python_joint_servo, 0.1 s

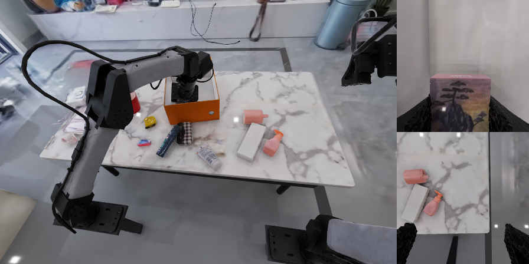R joints -14 78 99 -84 -5 -12, 279 -360 307, 46 -2 -89, -2 -100 1, 94. L joints -32 144 128 -70 -24 -41, 464 107 39, 27 32 -91, 21 -94 -27, 53. Camera -41 -76 552, 56 15 -81, 14 -99 -8
right.servo_j([-0.245, 1.362, 1.724, -1.462, -0.093, -0.206])
right.gripper.move(0.094)
left.servo_j([-0.559, 2.513, 2.226, -1.215, -0.426, -0.716])
left.gripper.move(0.053)

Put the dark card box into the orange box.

left.servo_j([-0.569, 2.523, 2.220, -1.219, -0.458, -0.725])
left.gripper.move(0.013)
